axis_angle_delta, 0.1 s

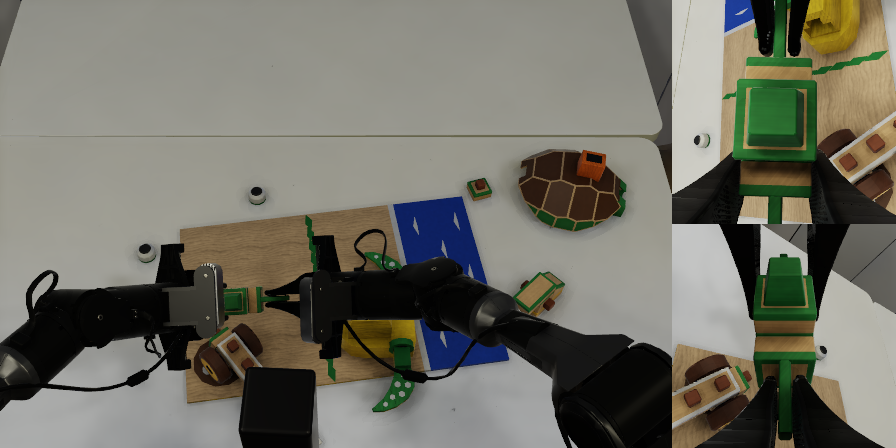R 264 68 204, 18 87 -45, 84 11 53, 5. L 257 143 200, 52 -48 -71, -84 -11 -53, 31. Camera -239 -34 1082, 58 3 -82, 6 -100 0

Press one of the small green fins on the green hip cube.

right position: -1.2 1.3 -0.1; rotation: 0.38 0.29 0.88 2.0; gripper: 0.0
left position: -0.2 -1.2 0.6; rotation: -0.86 0.08 -0.51 1.8; gripper: 0.0
